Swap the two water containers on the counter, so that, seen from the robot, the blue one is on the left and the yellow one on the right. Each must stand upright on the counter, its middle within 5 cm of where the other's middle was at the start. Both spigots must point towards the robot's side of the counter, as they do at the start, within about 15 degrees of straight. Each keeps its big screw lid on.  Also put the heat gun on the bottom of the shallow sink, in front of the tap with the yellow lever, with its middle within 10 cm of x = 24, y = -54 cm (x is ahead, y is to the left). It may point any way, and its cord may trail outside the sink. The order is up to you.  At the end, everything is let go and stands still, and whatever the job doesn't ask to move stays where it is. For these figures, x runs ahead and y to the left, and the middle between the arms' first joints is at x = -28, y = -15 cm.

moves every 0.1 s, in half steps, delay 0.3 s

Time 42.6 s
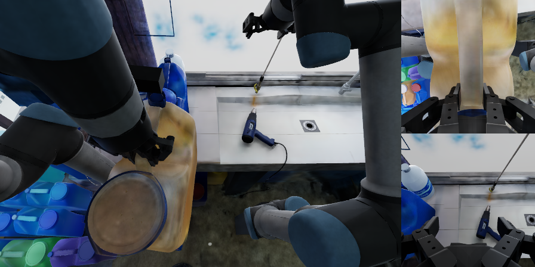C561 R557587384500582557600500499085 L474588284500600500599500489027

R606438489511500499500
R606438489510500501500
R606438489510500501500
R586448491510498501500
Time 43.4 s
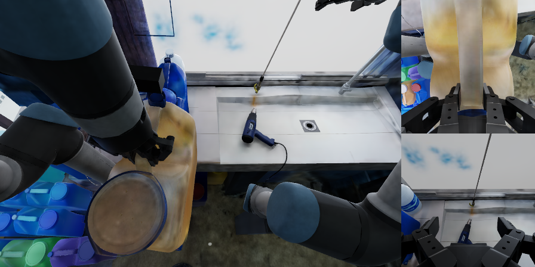C561 R592566381500574567600500500085 L474588284500600500599500489027

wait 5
L510502503
L541510511
L584524526500498500490
L628542552500496500490
L657564586500494500490
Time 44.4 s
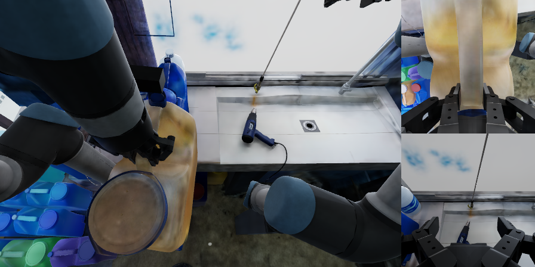C561 R593566380500574567600500500085 L476589285500600500599500488027

L674584629500492500490
L674606675499492502490
L658626721499492502490
L592588654
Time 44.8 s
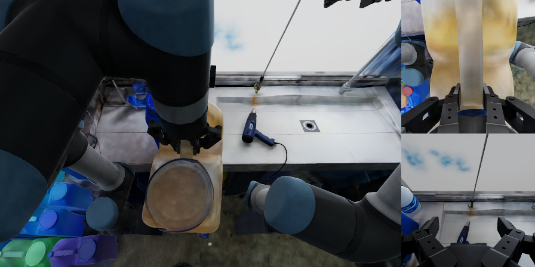C561 R593566381500574567600500500085 L502599298501600500600499491027

L568596674500494500490
L551616706500494500490
L542602683500494500490
L515600676499494502490
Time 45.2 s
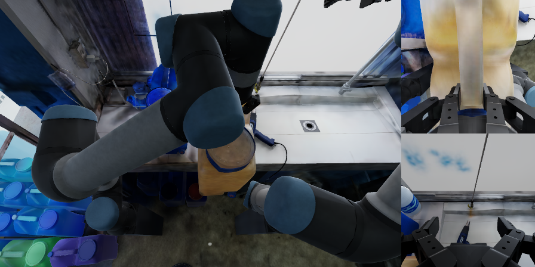C561 R593566381500574567600500500085 L525620336500600500600500496027

L495608687
L481634731500494500490
L471606675
L475568609
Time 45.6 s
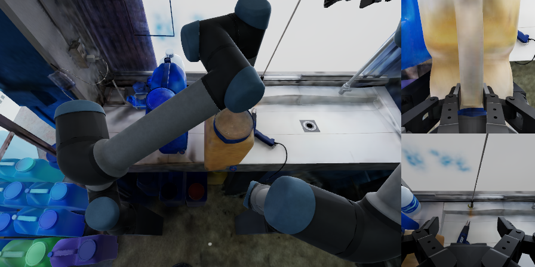C561 R593566381500574567600500500085 L528640372500600500600500499027

L485532548
L496510513
L499504504
L499504504
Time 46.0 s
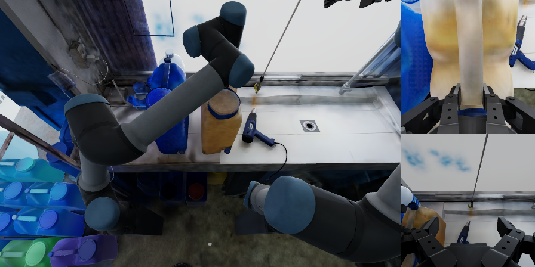C561 R593566381500574567600500500085 L525651391500600500600500500027

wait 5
L494510500497498501490
L487520500496498501490
L481528500494498500490
L481526500494500500490
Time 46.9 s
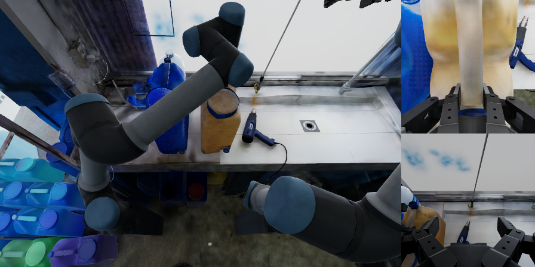C561 R593566381500574567600500500085 L524653391500600499600500501027

L484520499
L490512499
L494508498
L496502499498498499537
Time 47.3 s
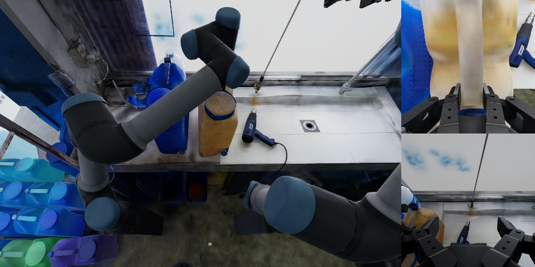C561 R593566381500574567600500500085 L521658391499600496600501501027

L496500499498498499537
L498500499500500500537
L499500497500500500527
L499476497500500500519
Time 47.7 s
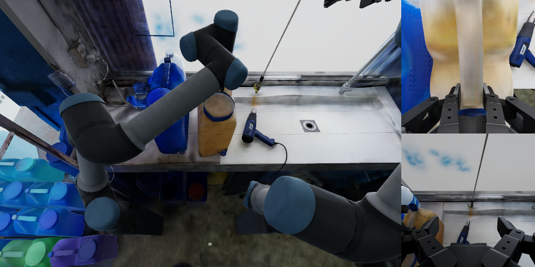C561 R593566381500574567600500500085 L521659391500600495600500502043

L499452497500500500506
L500414500500500500515
L500394500499500502511
L500404500499500502515
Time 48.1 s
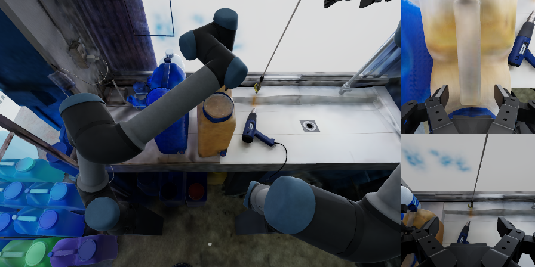C561 R593566381500574567600500500085 L521653391500600495600500502069

L502428501499500502506
L502468501500500500505
L502490501
L500506500
